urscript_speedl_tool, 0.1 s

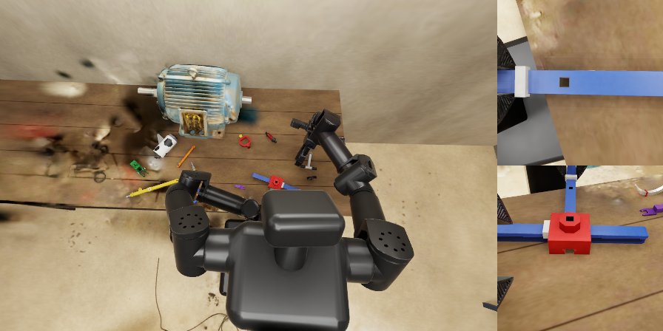R 256 1063 338, -33 76 -55, 24 64 73, 49. L 79 1160 52, 0 100 -3, 94 0 -35, 22. Camera 1179, 0 96 29, 100 0 0

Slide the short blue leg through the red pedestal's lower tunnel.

speedl(in_tool([0.000, 0.000, 0.000, 0.00, 0.00, 0.00]), a=5) # right
rq_move(131) # right
speedl(in_tool([0.008, 0.006, -0.005, 0.00, -0.04, -0.06]), a=5) # left
rq_move(209) # left
